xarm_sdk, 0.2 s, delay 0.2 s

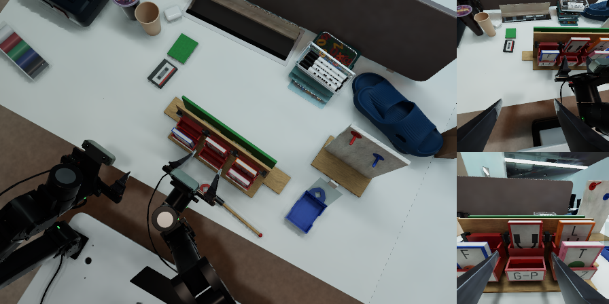R 372 66 111, 99 -12 2, -12 -99 0, 83. L 247 252 202, 71 -9 -70, -12 -99 1, 84. Camera 248 -73 1126, 17 10 -98, 48 -87 0
right.set_servo_cartesian([372.1, 66.1, 111.4, -0.6, -88.7, 173.6])
right.set_gripper_position(805)
left.set_servo_cartesian([246.6, 251.9, 201.6, 179.5, -45.6, -6.8])
left.set_gripper_position(817)

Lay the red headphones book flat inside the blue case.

right.set_servo_cartesian([386.9, 65.1, 113.0, -7.9, -88.5, 181.0])
right.set_gripper_position(813)
left.set_gripper_position(827)
